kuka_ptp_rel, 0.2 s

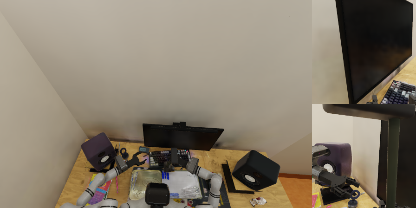R joints 5 112 -62 -119 -88 -84 131, 339 -84 307, 49 84 -24, 87 -49 6, 13. L joints 5 -73 114 110 38 25 -81, 359 117 233, 60 -77 -23, -80 -60 -7, 62. Camera -59 15 1289, 68 1 -73, 4 -100 2

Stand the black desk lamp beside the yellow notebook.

R: PTP_REL {A1 6.06, A2 0.49, A3 -3.21, A4 4.27, A5 -2.61, A6 1.52, A7 -0.53}
R: GRIP(0.0)
L: PTP_REL {A1 -1.19, A2 -0.19, A3 -0.30, A4 -1.61, A5 -0.31, A6 2.98, A7 0.68}
